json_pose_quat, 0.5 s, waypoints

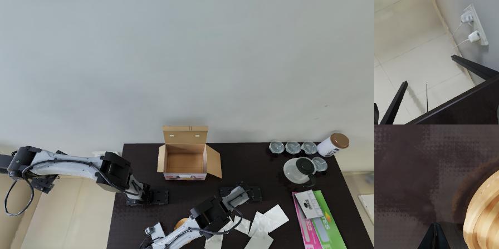R -199 112 19, 12 -20 -97, 58 -78 23, 0. L 65 543 254, 21 20 -96, 89 -45 10, 98. Camera -162 47 1001, 50 -2 -86, -3 -100 1
{"right": {"position": [-0.199, 0.112, 0.019], "rotation": [0.114, 0.944, 0.309, 0.026], "gripper": 0.000}, "left": {"position": [0.065, 0.543, 0.254], "rotation": [0.030, -0.841, -0.522, -0.142], "gripper": 0.098}}

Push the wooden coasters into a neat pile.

{"right": {"position": [-0.188, 0.109, 0.014], "rotation": [0.113, 0.944, 0.308, 0.034]}, "left": {"rotation": [0.031, -0.841, -0.521, -0.143]}}
